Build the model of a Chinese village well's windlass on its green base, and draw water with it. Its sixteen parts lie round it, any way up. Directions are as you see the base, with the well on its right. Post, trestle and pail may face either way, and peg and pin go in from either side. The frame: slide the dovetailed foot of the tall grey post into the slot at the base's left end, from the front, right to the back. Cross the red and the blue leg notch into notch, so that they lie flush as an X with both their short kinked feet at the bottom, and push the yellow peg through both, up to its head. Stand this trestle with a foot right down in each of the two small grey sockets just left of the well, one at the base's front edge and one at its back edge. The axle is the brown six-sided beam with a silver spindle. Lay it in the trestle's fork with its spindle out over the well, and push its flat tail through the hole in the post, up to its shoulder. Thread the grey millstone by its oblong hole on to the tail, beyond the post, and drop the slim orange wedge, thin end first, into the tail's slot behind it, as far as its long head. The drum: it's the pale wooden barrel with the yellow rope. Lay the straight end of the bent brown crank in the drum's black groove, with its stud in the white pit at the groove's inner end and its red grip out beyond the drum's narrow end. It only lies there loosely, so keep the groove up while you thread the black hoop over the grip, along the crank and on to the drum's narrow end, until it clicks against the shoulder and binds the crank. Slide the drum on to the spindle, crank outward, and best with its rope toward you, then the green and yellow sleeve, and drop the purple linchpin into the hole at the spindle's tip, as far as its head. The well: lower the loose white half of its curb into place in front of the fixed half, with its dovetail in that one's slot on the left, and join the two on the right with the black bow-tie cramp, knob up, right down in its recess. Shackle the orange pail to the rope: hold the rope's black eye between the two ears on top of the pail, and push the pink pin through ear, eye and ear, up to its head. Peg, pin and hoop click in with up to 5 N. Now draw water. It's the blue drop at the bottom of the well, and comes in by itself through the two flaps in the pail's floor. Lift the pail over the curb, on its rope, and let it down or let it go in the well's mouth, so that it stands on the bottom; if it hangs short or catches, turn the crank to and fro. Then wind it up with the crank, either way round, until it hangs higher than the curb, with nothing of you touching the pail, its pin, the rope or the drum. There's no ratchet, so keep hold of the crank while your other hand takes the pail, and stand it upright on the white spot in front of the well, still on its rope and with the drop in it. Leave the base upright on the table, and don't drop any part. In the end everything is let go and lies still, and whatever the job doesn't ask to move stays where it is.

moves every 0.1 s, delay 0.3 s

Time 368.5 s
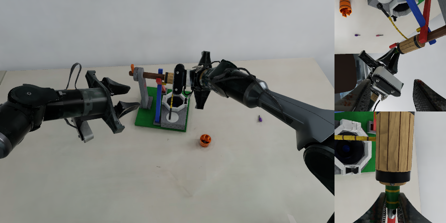C556 R520635374483574565510435576014 L477610337568553550451483585048

R497499499508499500490
R497499498504499501490
R497499498
R497499497
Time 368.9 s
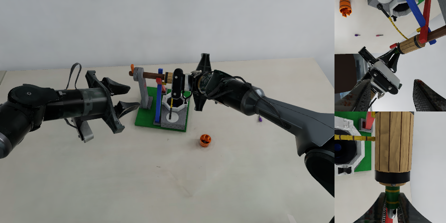C556 R520634374486567573510428568014 L477610337568553550451483585048

R497499498
R497499497
R497499498
R498499499
R498499499
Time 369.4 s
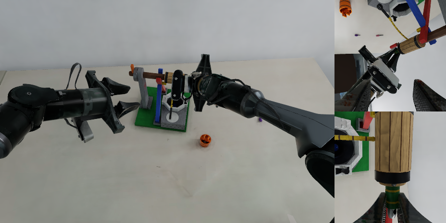C556 R520634374486565574510426567014 L477610337568553550451483585048

R498498499
R498498500
R498498500
R499499500
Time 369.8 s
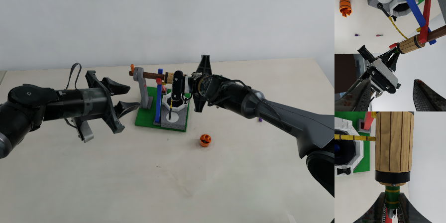C556 R520635374485565574510426567014 L477610337568553550451483585048

R499500500
R499500500500500500514
R499500500500500500507
hold
R508502502499503499500
R508502502499503499500
R508502501499503499500
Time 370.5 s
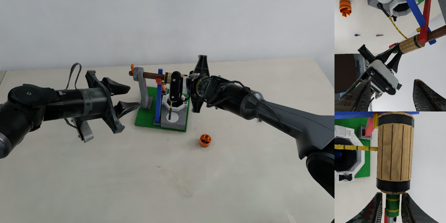C556 R518634373482565574510426567022 L477610337568553550451483585048

R508502501
R509495494499503499500
R510488487499503498500
R520481484497507501500
R529477484494511504500
R537490489491515507500
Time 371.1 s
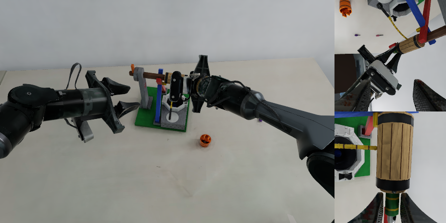C556 R518633373483565574510426567021 L477610337568553550451483585048

R543504494489518509500
R545515499489520510500
R544522499489520510500
R542524499490521511500
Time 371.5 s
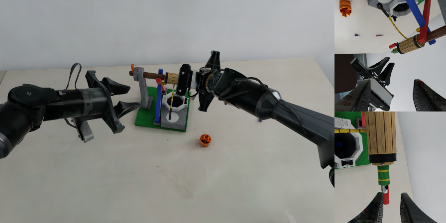C556 R526627369487568572522431569021 L477610337568553550451483585048

R541525499490521511500
R540526498490522511500
R540527497490522511500
R539529495490522511500
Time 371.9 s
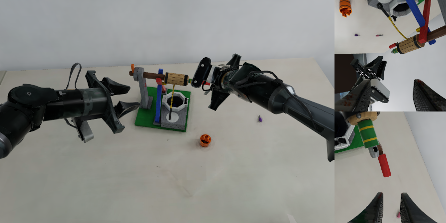C556 R539632370494574567544442568021 L477610337568553550451483585048

R539529493490522511500
R538528492490522511500
R537527491491522512500
R536526490491522512500
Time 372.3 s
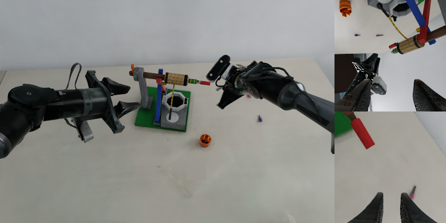C556 R551639371500579561565454560021 L477610337568553550451483585048

R535526489491522511500
R533525489492522511500
R532525488492522511500
R532525486492523511500
